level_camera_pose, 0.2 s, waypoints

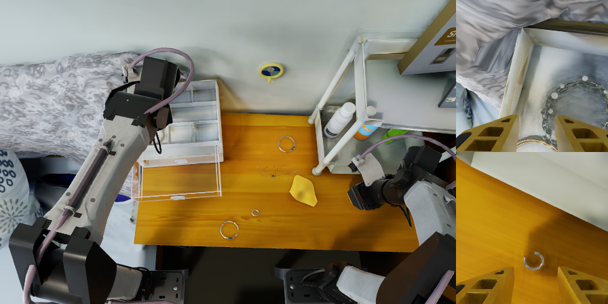R 352 773 166, -10 97 21, 91 1 41, 32. L -208 620 329, -40 79 47, 91 26 33, 26. Camera 807, 0 94 34, 100 0 0
R588693292490597521591501541032 L448655332460579547591526533026

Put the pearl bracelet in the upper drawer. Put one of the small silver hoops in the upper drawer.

R587694292489597521591501543031 L448655332460578547590526534025
